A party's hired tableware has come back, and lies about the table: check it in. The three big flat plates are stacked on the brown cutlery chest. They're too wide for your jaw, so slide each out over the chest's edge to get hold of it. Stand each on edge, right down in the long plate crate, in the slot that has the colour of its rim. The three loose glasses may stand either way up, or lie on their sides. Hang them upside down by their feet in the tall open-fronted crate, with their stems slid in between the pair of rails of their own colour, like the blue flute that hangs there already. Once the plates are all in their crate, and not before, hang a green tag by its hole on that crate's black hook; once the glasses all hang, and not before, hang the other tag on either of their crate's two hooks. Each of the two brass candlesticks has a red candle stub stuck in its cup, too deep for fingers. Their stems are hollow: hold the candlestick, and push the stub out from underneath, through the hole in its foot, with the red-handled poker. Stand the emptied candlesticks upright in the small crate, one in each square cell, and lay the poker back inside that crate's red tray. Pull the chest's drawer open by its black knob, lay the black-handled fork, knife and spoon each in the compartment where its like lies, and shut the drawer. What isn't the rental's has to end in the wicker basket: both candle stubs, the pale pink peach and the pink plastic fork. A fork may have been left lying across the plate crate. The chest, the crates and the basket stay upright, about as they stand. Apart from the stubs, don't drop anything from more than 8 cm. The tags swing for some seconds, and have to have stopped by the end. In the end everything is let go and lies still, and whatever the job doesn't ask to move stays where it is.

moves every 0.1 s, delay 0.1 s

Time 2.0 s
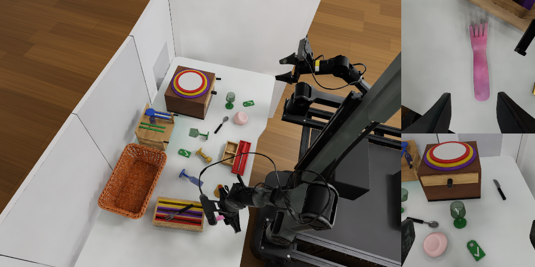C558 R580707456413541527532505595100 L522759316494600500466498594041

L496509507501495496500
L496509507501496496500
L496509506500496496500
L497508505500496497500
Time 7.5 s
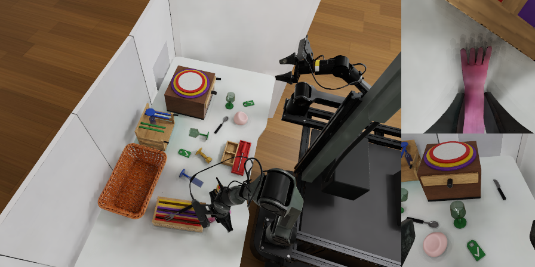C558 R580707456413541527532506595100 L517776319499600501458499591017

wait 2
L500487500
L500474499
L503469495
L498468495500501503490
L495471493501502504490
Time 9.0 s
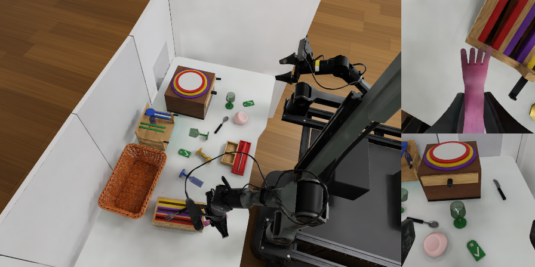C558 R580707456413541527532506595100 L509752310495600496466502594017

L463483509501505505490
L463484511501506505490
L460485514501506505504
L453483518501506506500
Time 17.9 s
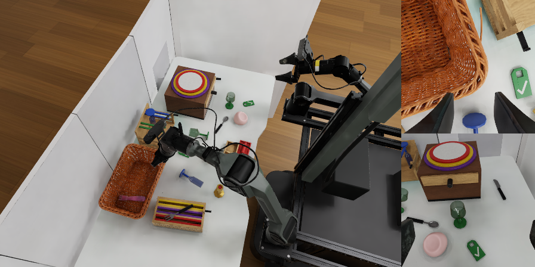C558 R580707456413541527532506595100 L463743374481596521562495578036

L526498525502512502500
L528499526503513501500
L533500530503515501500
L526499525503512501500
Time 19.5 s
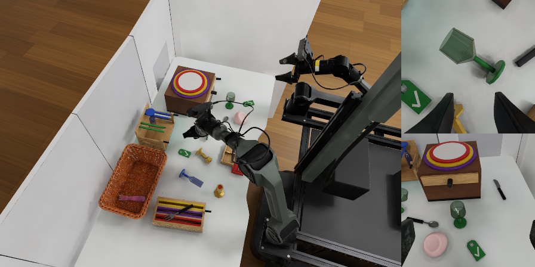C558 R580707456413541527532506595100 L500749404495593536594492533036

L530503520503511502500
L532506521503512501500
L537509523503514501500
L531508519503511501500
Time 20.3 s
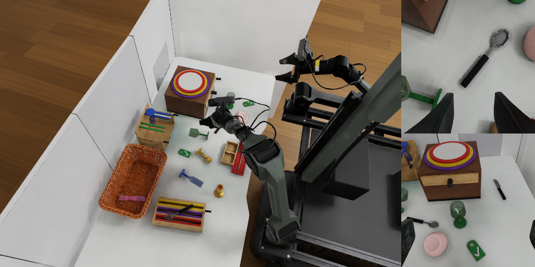C558 R580707456413541527532506595100 L519752418503590543600494506036

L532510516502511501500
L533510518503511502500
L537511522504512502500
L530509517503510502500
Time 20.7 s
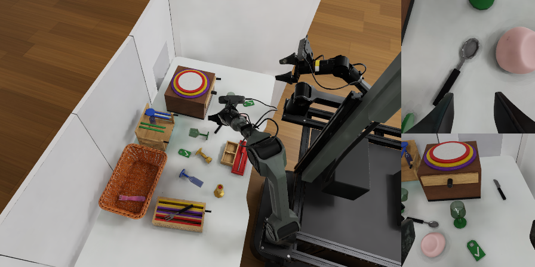C558 R580707456413541527532506595100 L529755424508590544600495493036

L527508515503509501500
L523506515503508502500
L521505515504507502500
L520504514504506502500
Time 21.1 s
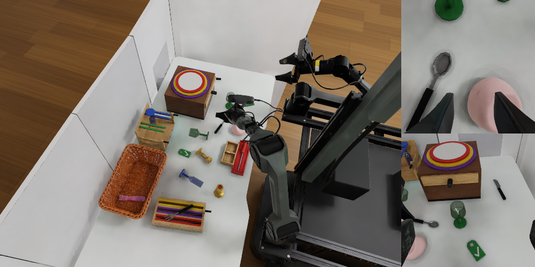C558 R580707456413541527532506595100 L538758428511589545598496482036

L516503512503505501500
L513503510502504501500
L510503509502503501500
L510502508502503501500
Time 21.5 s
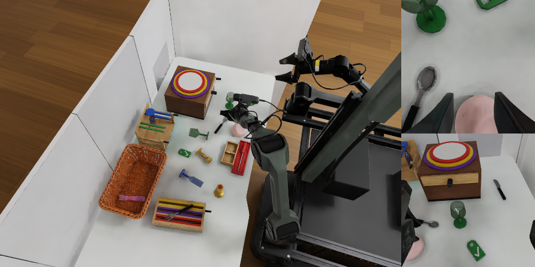C558 R580707456413541527532506595100 L543759431513588546597498476036

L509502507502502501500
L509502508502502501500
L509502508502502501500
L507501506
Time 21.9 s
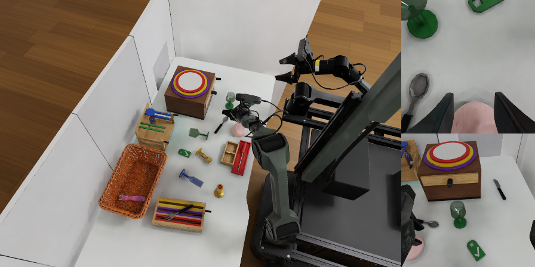C558 R580707456413541527532506595100 L545761432514588546596499474036

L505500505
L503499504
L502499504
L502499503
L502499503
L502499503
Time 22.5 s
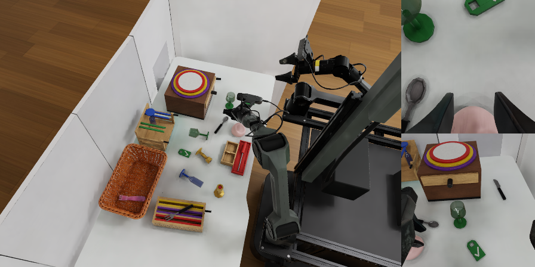C558 R580707456413541527532506595100 L546761433514587546596499473036

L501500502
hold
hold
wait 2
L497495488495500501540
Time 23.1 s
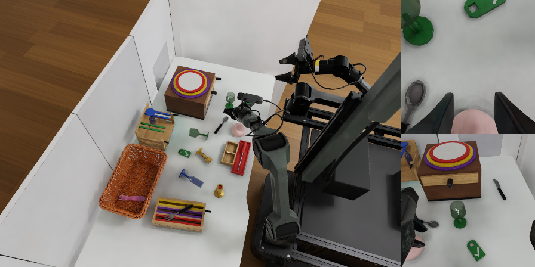C558 R580707456413541527532506595100 L547761433514587547596500472036

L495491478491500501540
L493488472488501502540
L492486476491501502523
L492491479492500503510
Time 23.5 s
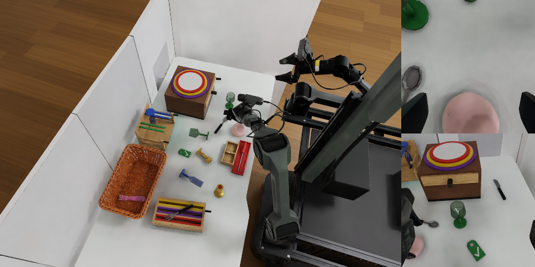C558 R580707456413541527532506595100 L547760428514591539596498471086

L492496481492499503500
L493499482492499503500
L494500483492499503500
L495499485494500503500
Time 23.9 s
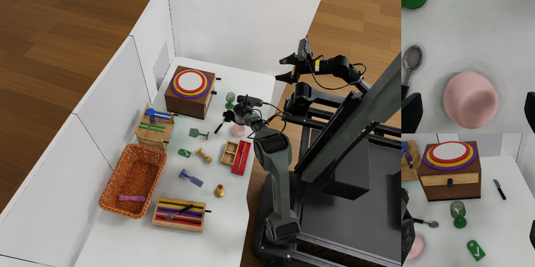C558 R580707456413541527532506595100 L545760423511594532596498472091

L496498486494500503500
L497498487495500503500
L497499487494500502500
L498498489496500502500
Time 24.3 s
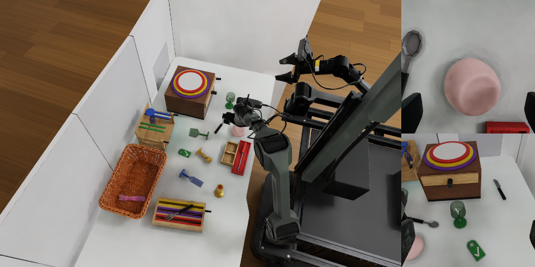C558 R580707456413541527532506595100 L544761420509596527596499472091

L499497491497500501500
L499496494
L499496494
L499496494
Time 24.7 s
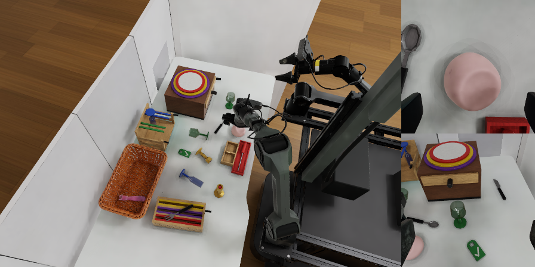C558 R580707456413541527532506595100 L543761419508596525596499472091

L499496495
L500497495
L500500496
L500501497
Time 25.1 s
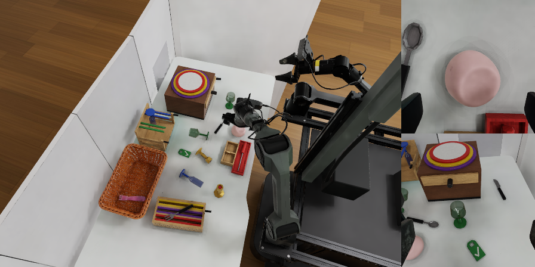C558 R580707456413541527532506595100 L543760419508597525596499472091

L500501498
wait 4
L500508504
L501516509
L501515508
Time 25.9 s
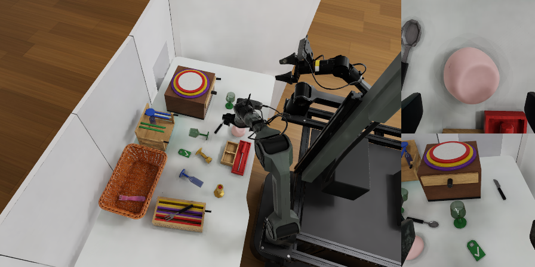C558 R580707456413541527532506595100 L543760418508597524596499472091

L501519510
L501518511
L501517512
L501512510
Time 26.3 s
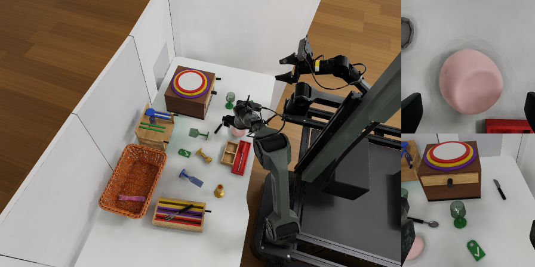C558 R580707456413541527532506595100 L544765419508597522596499472091

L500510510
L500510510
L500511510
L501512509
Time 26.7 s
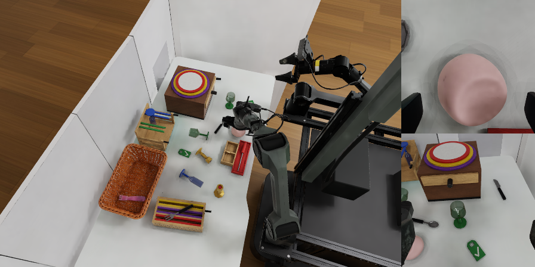C558 R580707456413541527532506595100 L544768420508597522596499472091

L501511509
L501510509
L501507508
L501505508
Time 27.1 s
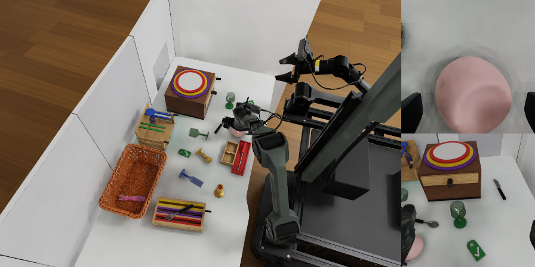C558 R580707456413541527532506595100 L544771420507597522596499472091

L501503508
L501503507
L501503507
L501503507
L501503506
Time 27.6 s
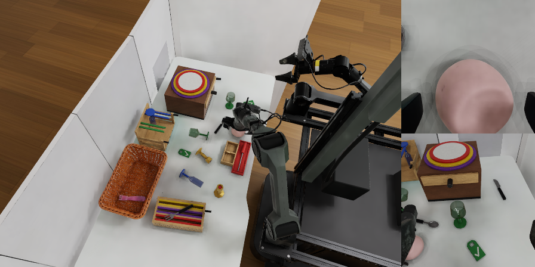C558 R580707456413541527532506595100 L544771421507597523596499472091

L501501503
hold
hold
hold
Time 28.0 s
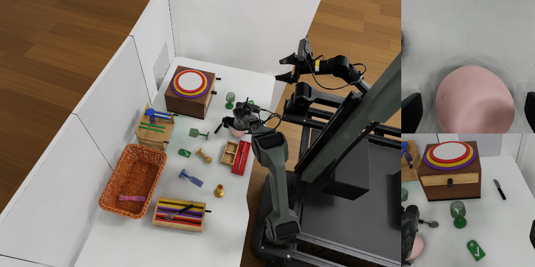C558 R580707456413541527532506595100 L544772422508597524596499473091

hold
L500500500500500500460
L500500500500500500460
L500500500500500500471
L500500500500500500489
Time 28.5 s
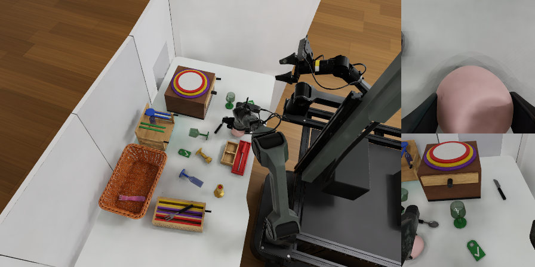C558 R580707456413541527532506595100 L544772422508597524596499472058

L500500500500500500492
L500500500500500500492
L500500500500500500492
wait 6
L494486498500498500490
L489472497500496500490
L475464492500491500490
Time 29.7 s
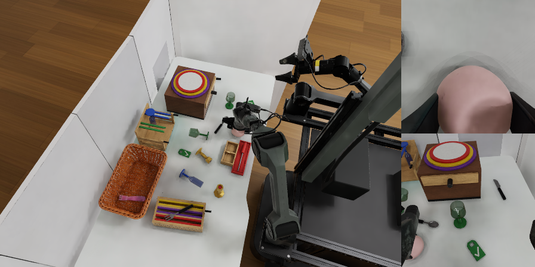C558 R580707456413541527532506595100 L544771422508597523596499473057

L460459489500485501490
L451466486500482501490
L450473483499482502490
L453478482499483501490
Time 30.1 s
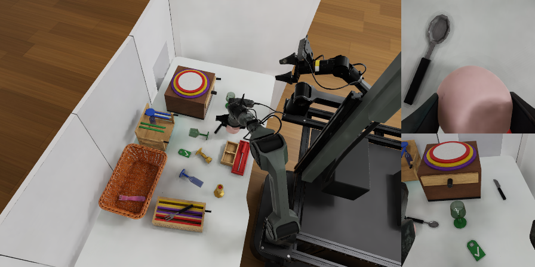C558 R580707456413541527532506595100 L534761420504597525599499486057

L467484487499488501490
L468483487500489501490
L465482486501488502490
L458480483501486502490
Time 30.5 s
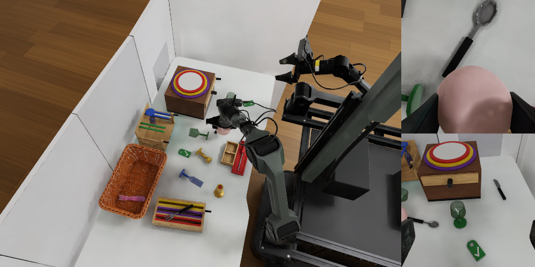C558 R580707456413541527532506595100 L524758416501597524600499500057

L466483486500488502490
L466483485500488502490
L464483483500487502490
L459481481501485503490
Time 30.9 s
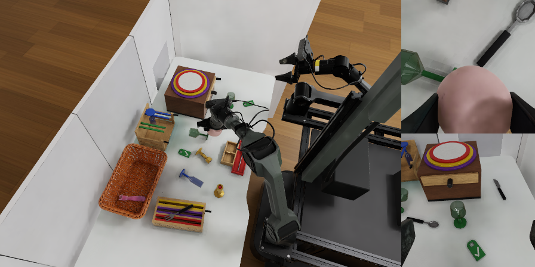C558 R580707456413541527532506595100 L513755412496597524599500513057

L467483485501488503490
L465483484501488503490
L463482481501487503490
L459481479502485503490
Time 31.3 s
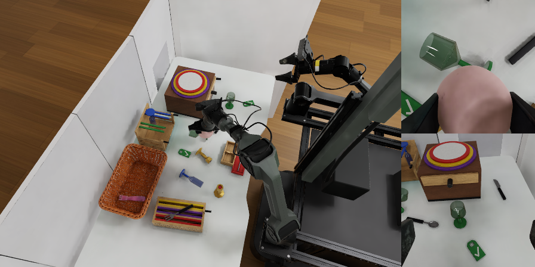C558 R580707456413541527532506595100 L503752408491597524597502526057

L468483483501488502490
L467483481502488503490
L465483479502487503490
L460482477502485503490
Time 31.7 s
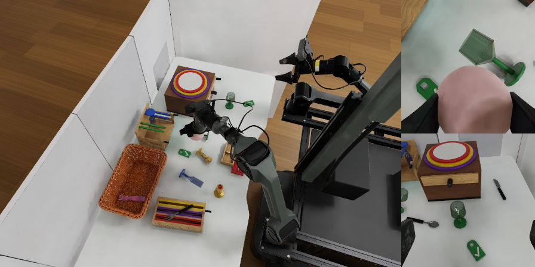C558 R580707456413541527532506595100 L493749403487596524592503539057

L468484482502488503490
L467484480502488503490
L466484477502487503490
L461482475502485504490
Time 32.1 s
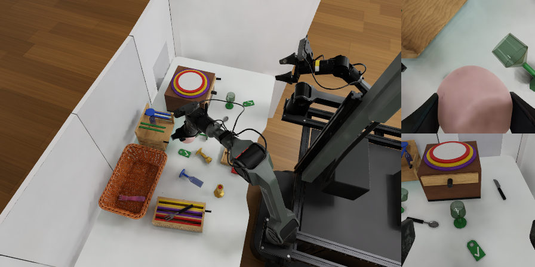C558 R580707456413541527532506595100 L483746398482595525586504550057

L470484479502488504490
L469485477502487504490
L466485475502486504490
L461483473503485504490
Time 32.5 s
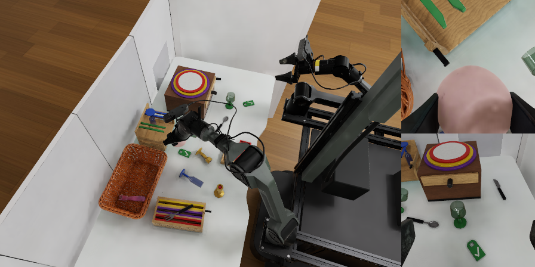C558 R580707456413541527532506595100 L473744392476594523579505561057

L469485479503488504490
L469489476503488504490
L467492474502487504490
L462491471503485504490
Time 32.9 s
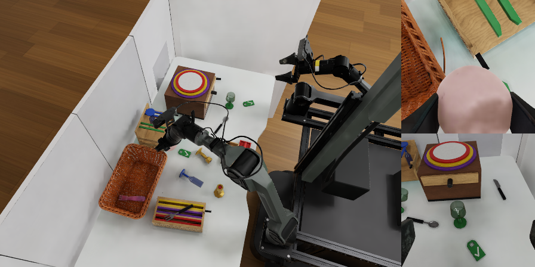C558 R580707456413541527532506595100 L464741385471593523570505571057

L470492477502488504490
L469497475503488504490
L467501474503487504490
L463503471503485504490
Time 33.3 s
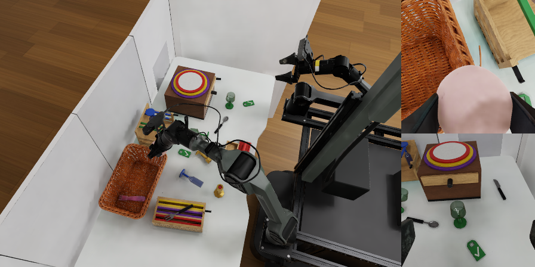C558 R580707456413541527532506595100 L455739379465591522560504580057

L471503477502488503490
L471506476502488503490
L468510474503487503490
L465513472504486503490
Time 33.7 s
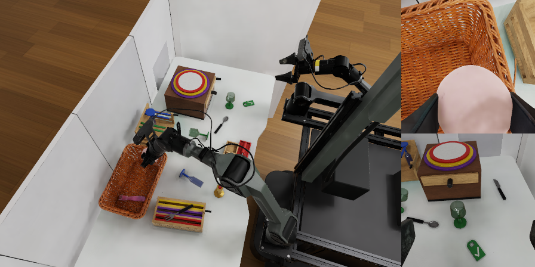C558 R580707456413541527532506595100 L446741372460590519549503587057

L473509478502489503490
L475513478502489503490
L474518478503489503490
L476519480503489503490
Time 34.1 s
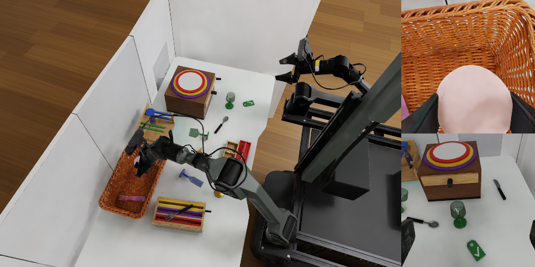C558 R580707456413541527532506595100 L438747365457589517538501593057

L481524483502491502490
L486523485501493502490
L490522489500495501490
L494517492
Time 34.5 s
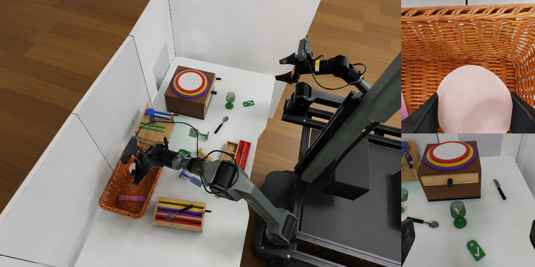C558 R580707456413541527532506595100 L433754361453587515529499596057

L497515493
L497513493
L497512493
L498512493
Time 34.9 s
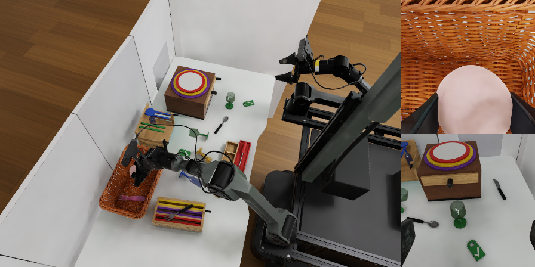C558 R580707456413541527532506595100 L432758361453587515528498596057

L499512493
L499512493
L499512494
L499510494
